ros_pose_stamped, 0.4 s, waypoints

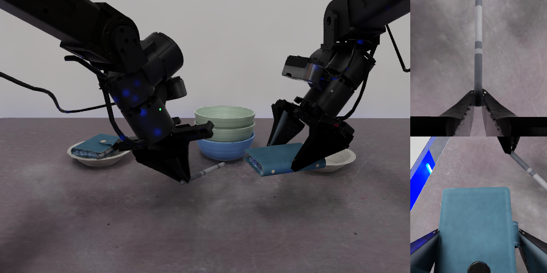R 300 -117 115, -25 59 -77, 94 33 -6, 78. L 293 38 84, 22 -41 -89, -43 -85 29, 7. Camera -319 -10 353, 95 2 -32, 2 -100 0
right_pose: {position: {x: 0.2996, y: -0.1169, z: 0.1151}, orientation: {x: -0.551, y: -0.761, z: -0.176, w: 0.294}}
right_gripper: {position: 0.0781}
left_pose: {position: {x: 0.2926, y: 0.0377, z: 0.0842}, orientation: {x: 0.950, y: -0.199, z: 0.153, w: 0.184}}
left_gripper: {position: 0.0072}

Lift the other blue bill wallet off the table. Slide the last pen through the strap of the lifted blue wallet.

right_pose: {position: {x: 0.2984, y: -0.1117, z: 0.1226}, orientation: {x: -0.551, y: -0.757, z: -0.187, w: 0.297}}
right_gripper: {position: 0.0669}
left_pose: {position: {x: 0.2812, y: 0.0599, z: 0.1045}, orientation: {x: 0.899, y: -0.316, z: 0.095, w: 0.289}}
left_gripper: {position: 0.0000}
